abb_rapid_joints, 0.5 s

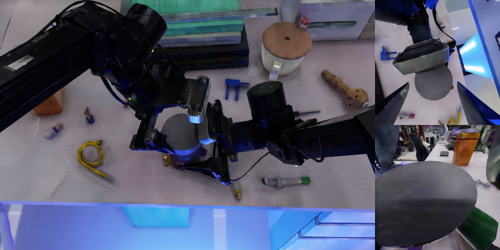R joints 27 119 53 27 -60 -36, 310 11 25, -4 94 -33, 100 5 0, 72. L joints -29 114 97 -62 24 70, 314 28 110, -12 -46 -88, -97 23 1, 86. Camera 6 3 682, 48 1 -88, 0 -100 -1
T_ROB_R: MoveAbsJ [27.0,118.9,52.9,27.1,-60.3,-36.2], vmax, fine, tool0;
T_ROB_R: g_MoveTo 71.9;
T_ROB_L: MoveAbsJ [-28.8,114.2,97.3,-62.5,24.4,69.6], vmax, fine, tool0;
T_ROB_L: g_MoveTo 86.5;

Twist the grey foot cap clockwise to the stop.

T_ROB_R: g_MoveTo 30.5;
T_ROB_L: MoveAbsJ [-28.6,113.5,97.4,-63.1,25.0,70.3], vmax, fine, tool0;
T_ROB_L: g_MoveTo 87.4;
